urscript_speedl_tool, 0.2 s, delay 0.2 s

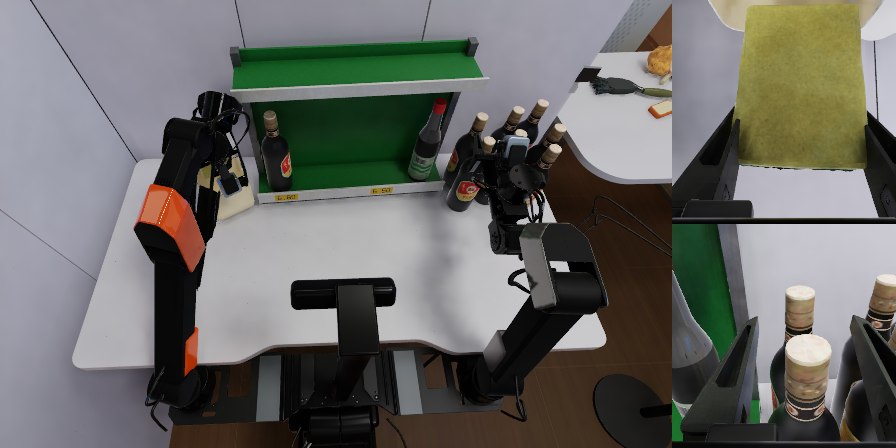R 360 582 607, 3 -9 100, 100 0 -3, 53. L -279 636 597, -33 73 60, -86 4 -51, 63. Camera 838, 2 84 54, 100 -2 0

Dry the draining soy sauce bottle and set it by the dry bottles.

speedl(in_tool([0.006, -0.001, -0.051, 0.00, -0.04, 0.02]), a=5) # right
rq_move(108) # right
speedl(in_tool([0.036, -0.007, 0.012, 0.03, -0.31, 0.09]), a=5) # left
rq_move(191) # left
